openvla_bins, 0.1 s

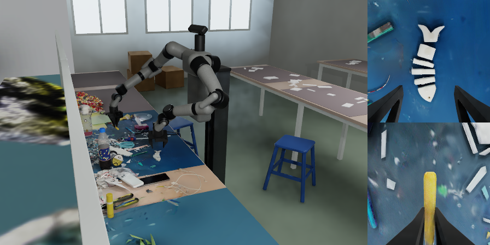R -458 20 2214, 5 96 28, -84 18 -50, 11. L -146 135 1873, -5 79 61, 99 -5 14, 59. Base. Camera 842, 0 -94 -34

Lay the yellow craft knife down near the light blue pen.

128 127 128 128 128 128 16 128 128 128 128 128 128 170 128 128 128
